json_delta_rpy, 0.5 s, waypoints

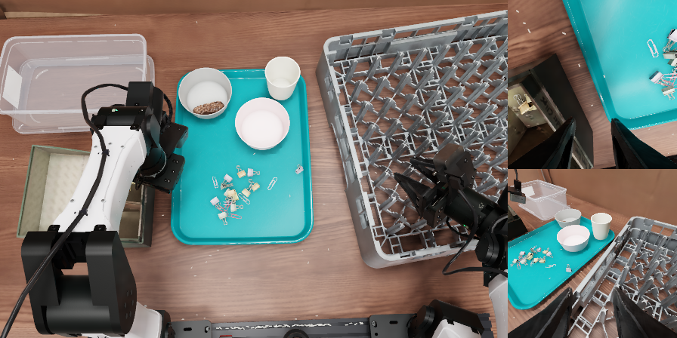R 272 -206 204, 69 60 -40, 65 -76 -1, 39. L 299 241 103, -5 0 -100, -34 -94 1, 35. Camera 61 61 906, 30 0 -95, -3 -100 -1

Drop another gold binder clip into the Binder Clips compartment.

{"right": {"position": {"x": -0.1, "y": 0.2, "z": 0.2}, "rotation": {"roll": 0.0, "pitch": -0.1, "yaw": 0.1}, "grip": 0.43}, "left": {"position": {"x": -9.7, "y": -158.8, "z": -47.8}, "rotation": {"roll": -0.2, "pitch": -1.8, "yaw": -30.6}, "grip": 0.38}}
